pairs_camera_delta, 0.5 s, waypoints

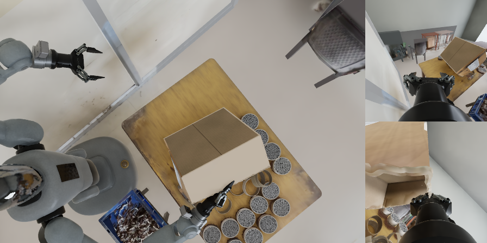R 203 247 1034, 63 -73 -27, 30 55 -78, 7. L -310 -222 993, 80 -2 60, 13 98 -14, 101. Camera 1391, 0 -14 -99

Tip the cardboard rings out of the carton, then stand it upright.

R: position x=-15 y=-28 z=-42 rotation rx=-3.6 ry=+2.9 rz=-0.7 grip=-7
